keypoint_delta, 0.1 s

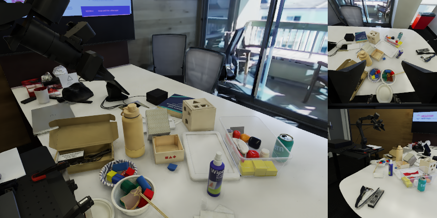R -168 164 527, 59 63 50, 65 0 -76, 86. Camera 638, 0 46 89, 100 1 0

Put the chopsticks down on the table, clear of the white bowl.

R508504503501503497497506494
